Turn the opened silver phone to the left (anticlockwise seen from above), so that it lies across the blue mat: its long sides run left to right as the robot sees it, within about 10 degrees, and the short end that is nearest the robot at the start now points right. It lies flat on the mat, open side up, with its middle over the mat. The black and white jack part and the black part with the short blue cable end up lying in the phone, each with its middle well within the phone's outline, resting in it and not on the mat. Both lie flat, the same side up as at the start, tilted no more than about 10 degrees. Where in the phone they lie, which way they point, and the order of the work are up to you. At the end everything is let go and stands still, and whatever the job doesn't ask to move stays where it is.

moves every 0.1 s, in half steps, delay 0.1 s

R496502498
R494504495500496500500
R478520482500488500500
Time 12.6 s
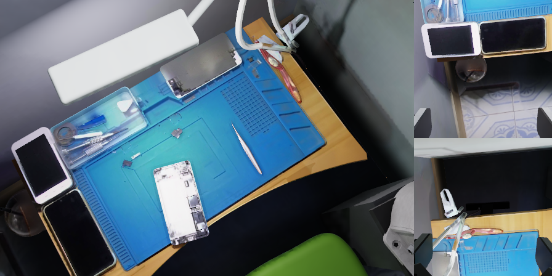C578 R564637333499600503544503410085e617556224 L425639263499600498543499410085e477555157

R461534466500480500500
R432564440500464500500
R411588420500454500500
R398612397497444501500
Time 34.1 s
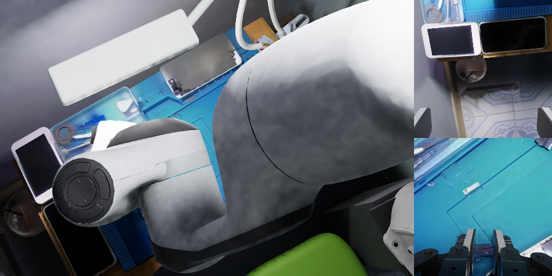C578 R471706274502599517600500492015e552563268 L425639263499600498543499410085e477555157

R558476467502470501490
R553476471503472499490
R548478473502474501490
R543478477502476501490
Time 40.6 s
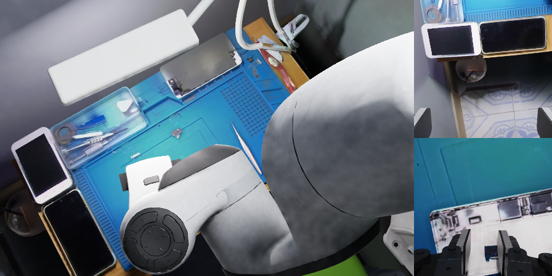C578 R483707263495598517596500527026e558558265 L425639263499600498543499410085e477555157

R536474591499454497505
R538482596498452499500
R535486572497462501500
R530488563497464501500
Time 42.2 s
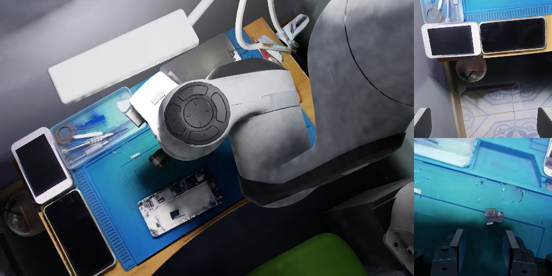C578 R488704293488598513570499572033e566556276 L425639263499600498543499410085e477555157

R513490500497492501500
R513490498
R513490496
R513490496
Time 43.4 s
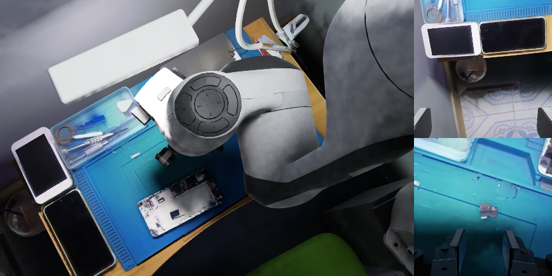C578 R490702293488599511566500575033e568555275 L425639263499600498543499410085e477555157

R496504500
R496504500
R496504500
R496504500
R496504500
R496504500
R496504500
R496504500
R496504500
R496502500
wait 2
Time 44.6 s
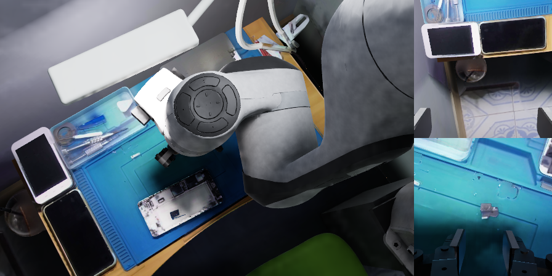C578 R490703293488599511566500575033e568555275 L425639263499600498543499410085e477555157

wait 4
R500502504
R496504507502502501500
R492514516
R486524522
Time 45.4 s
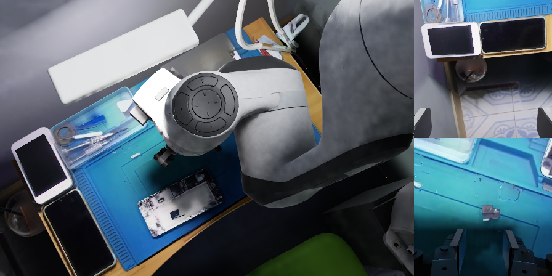C578 R490703293488599511567500575033e567555276 L425639263499600498543499410085e477555157

R485524519
R485526519
R484524519501500503500
R485522517
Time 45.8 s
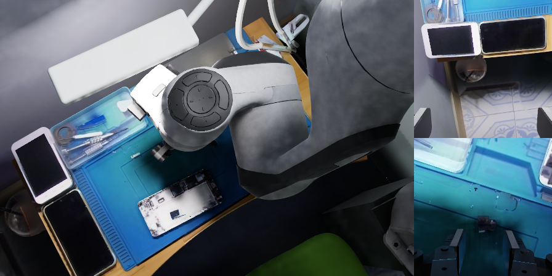C578 R488706296488599511567500574033e565557278 L425639263499600498543499410085e477555157

R486520518
R489514512
R490512511
R490510511
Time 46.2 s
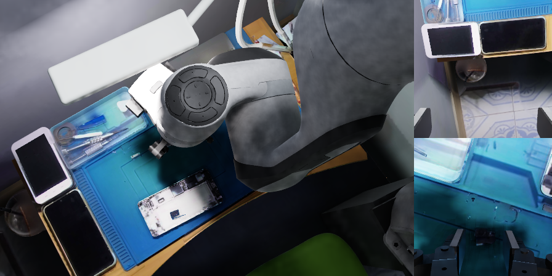C578 R487708297487599511567500574033e562559280 L425639263499600498543499410085e477555157

R493510510
R494508508
R497508505
R497506505
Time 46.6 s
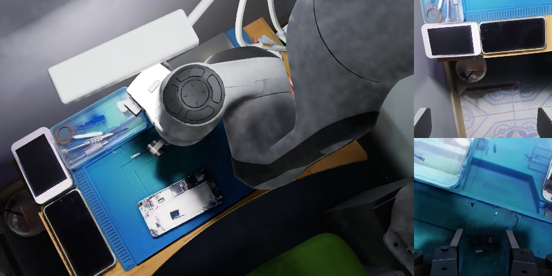C578 R486710298487599511567500574033e560560281 L425639263499600498543499410085e477555157

R498504504
R498504504
R498502504
R497500505
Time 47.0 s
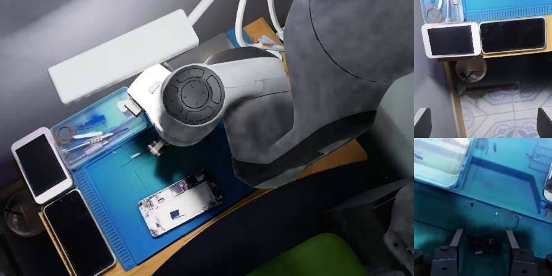C578 R486711298487599511567500574033e560561281 L425639263499600498543499410085e477555157

R497500505
R497498505
R498500504
hold
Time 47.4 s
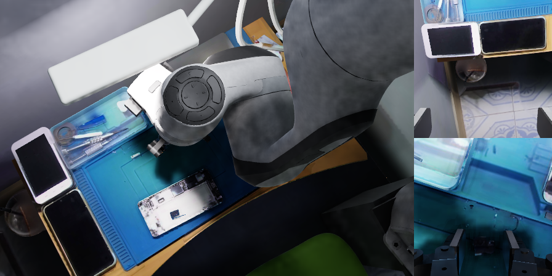C578 R486711299487598512567500574033e560561281 L425639263499600498543499410085e477555157

hold
hold
hold
hold
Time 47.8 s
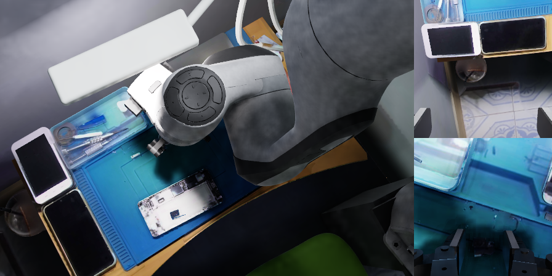C578 R486711299486598512567500574033e559561281 L425639263499600498543499410085e477555157

R500498500502500501467
R500498500502500501467
R500498500502500501472
R500498500500500500481
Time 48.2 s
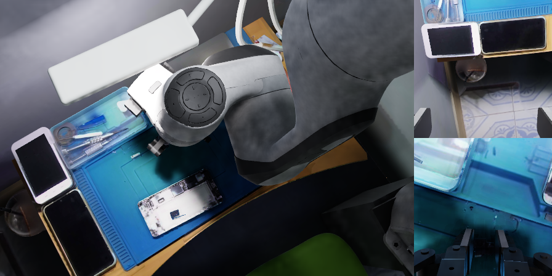C578 R485711299486598513567500574019e559561281 L425639263499600498543499410085e477555157

R500494500500500500482
R500490500500500500482
R501474498
R501458498
R507448483500504500490
R517442471501506498490
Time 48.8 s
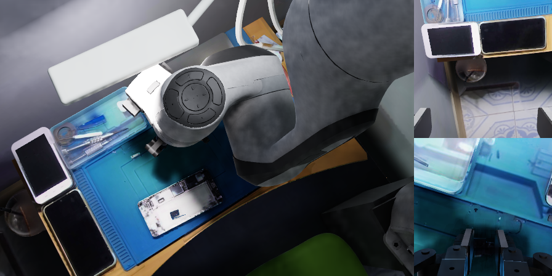C578 R484709298485598512567501574018e560560280 L425639263499600498543499410085e477555157

R535454446502508496490
R549466424501512494490
R549478431501512494490
R551484423502514492490
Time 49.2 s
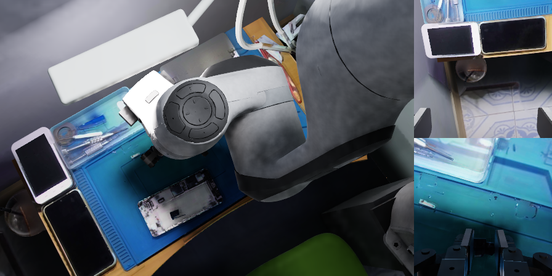C578 R484704291484598512570503572018e563557276 L425639263499600498543499410085e477555157

R551486420504514493490
R546486434504512493490
R544488437505510496490
R541488447505510496490
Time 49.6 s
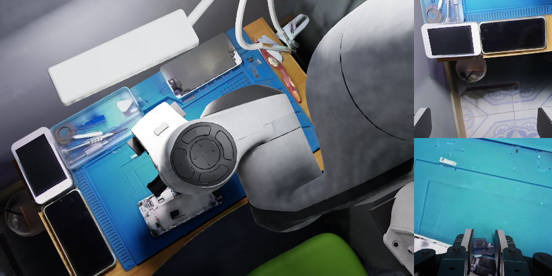C578 R488704279485598512574503567018e565556271 L425639263499600498543499410085e477555157

R539488455505510496490
R536490462505510496490
R531488475507506495490
R530492482507506495490
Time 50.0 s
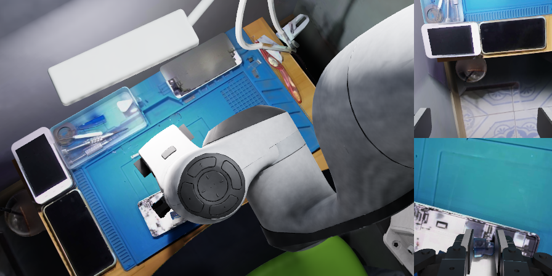C578 R490704271486598512577503564018e566555268 L425639263499600498543499410085e477555157

R528494485507506495490
R527496487506506497490
R527498487506506497490
R527498487505504496490
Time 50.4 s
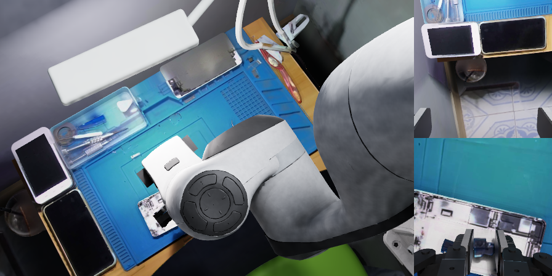C578 R491705268486598513578503562018e566554267 L425639263499600498543499410085e477555157

R526498493505504496490
R523500499505502496490
R521502502505502496490
R521502504506502497490
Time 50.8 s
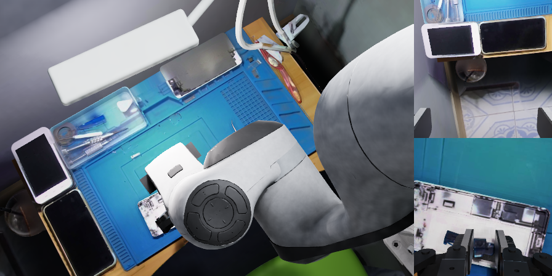C578 R492705266487598513579503561018e566554266 L425639263499600498543499410085e477555157

R520502506505502496490
R519502507505502496490
R517502507505500496490
R517502507505500496490
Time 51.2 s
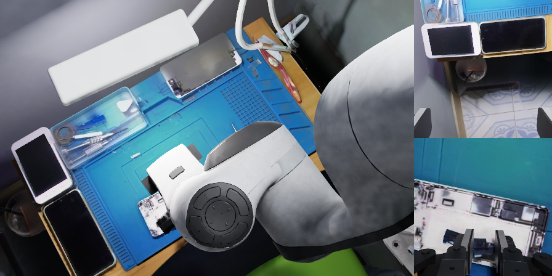C578 R492705265486598513579503561018e566554266 L425639263499600498543499410085e477555157

R517502507505500496490
R515500506
R512498504
R505496503
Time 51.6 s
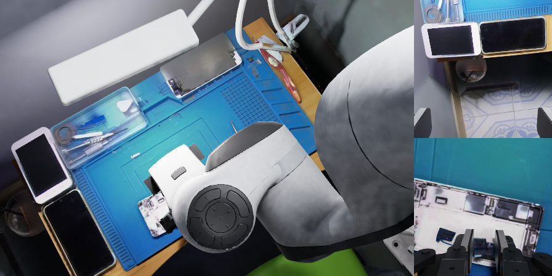C578 R494706266488598514579501561018e566554266 L425639263499600498543499410085e477555157

R504494502
R501494503
R502494501
R500494500
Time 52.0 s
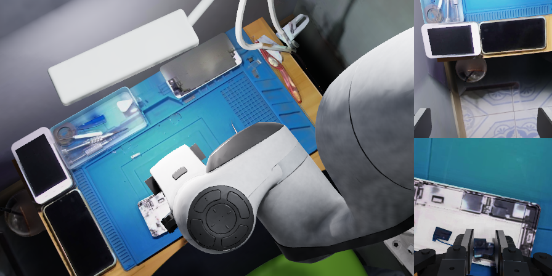C578 R494706266489598515579500561018e566554266 L425639263499600498543499410085e477555157

hold
hold
hold
hold
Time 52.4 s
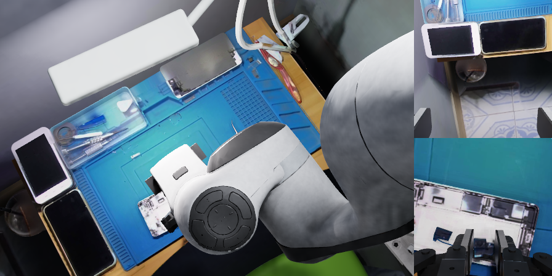C578 R494705266488598515579500561018e567554266 L425639263499600498543499410085e477555157

hold
R500504500
R500504500
R499508502
R499514502
R499520502
R499528502
R496532500
